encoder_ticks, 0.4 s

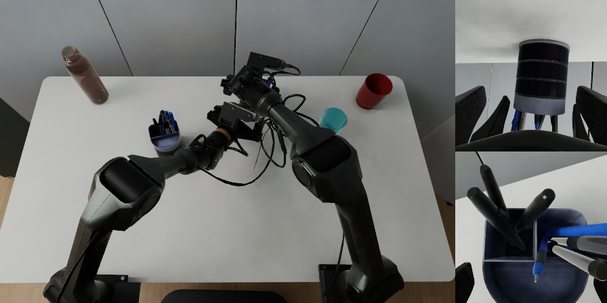R joints 33 139 -115 -30 54 64, 527 -100 100, 47 -17 -86, -34 -94 0, 98. L joints -39 133 -78 -14 -27 4, 467 -77 79, 74 -51 -43, 53 84 -9, 98. Camera 11 -8 863, 40 -1 -92, -3 -100 0
2421,3634,739,1710,2661,2777,98,1609,3567,1165,1893,1739,2093,98

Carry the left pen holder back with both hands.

2399,3534,870,1755,2551,2755,99,1607,3428,1237,1976,1933,1962,99
